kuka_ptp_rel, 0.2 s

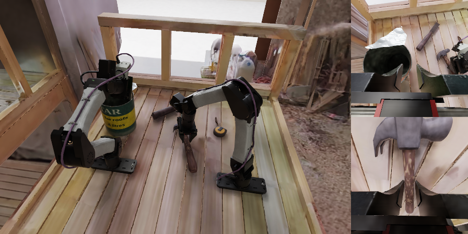R joints 54 98 62 -40 8 37, 192 -24 24, 25 10 -96, 27 -96 -3, 32. L joints 1 37 49 -43 8 5, 226 262 235, 86 -13 -50, -15 -99 0, 41. Camera -584 -94 781, 77 12 -62, 16 -99 0

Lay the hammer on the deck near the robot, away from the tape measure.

R: PTP_REL {A1 -0.01, A2 -0.06, A3 0.03, A4 -0.02, A5 -0.09, A6 0.03}
R: GRIP(58.1)
L: PTP_REL {A1 -0.13, A2 -0.06, A3 0.17, A4 -0.23, A5 -0.06, A6 0.03}
L: GRIP(40.2)
